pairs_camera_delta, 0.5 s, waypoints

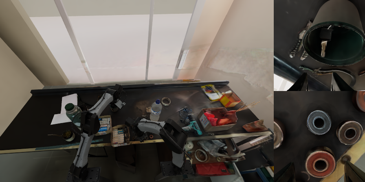R 29 362 857, 11 62 78, 64 56 -53, 56. L -219 97 992, -27 29 92, -53 75 -39, 29. Camera 907, 0 -68 -74

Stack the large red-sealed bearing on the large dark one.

R: position x=+1 y=+11 z=+12 rotation rx=+0.0 ry=+0.1 rz=-0.1 grip=+1 | L: grip=+1
